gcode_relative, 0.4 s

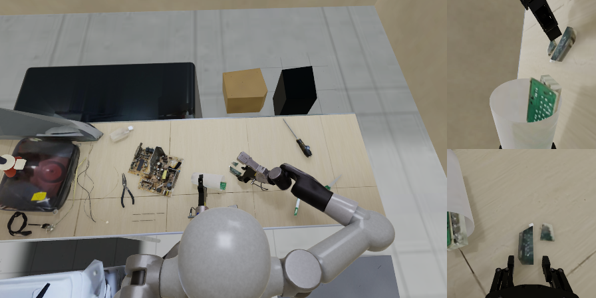R 420 -102 53, 36 53 -77, 83 -56 -1, 41. L 375 84 70, 97 2 -24, -23 -16 -96, 62. Camera 67 -2 1179, 39 -1 -92, -1 -100 1

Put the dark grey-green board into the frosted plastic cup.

T1 G91 G1 X5.5 Y10.9 Z-22.5 A0.0 B0.0 C0.0 S41.6
T2 G91 G1 X0.0 Y0.0 Z0.0 A0.0 B0.0 C0.0 S21.6
